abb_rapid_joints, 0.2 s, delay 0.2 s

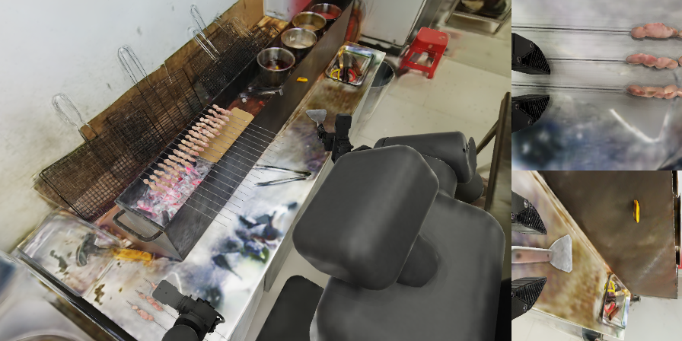R joints 32 -30 -15 -90 -55 -12 -39, 263 -688 118, 46 -80 -39, -86 -50 0, 50. L joints -17 39 -49 -101 100 41 66, 327 154 21, 21 0 -98, 0 -100 0, 24. Camera 102 188 1025, 28 -49 -82, -87 -50 0
T_ROB_R: MoveAbsJ [32.4,-30.4,-14.5,-90.0,-54.8,-12.1,-39.3], vmax, fine, tool0;
T_ROB_R: g_MoveTo 49.6;
T_ROB_L: MoveAbsJ [-17.2,39.2,-48.7,-101.4,100.0,40.5,66.5], vmax, fine, tool0;
T_ROB_L: g_MoveTo 24.1;

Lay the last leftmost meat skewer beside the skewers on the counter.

T_ROB_R: g_MoveTo 49.8;
T_ROB_L: MoveAbsJ [-18.4,44.8,-42.0,-113.1,116.0,42.4,73.7], vmax, fine, tool0;
T_ROB_L: g_MoveTo 25.5;
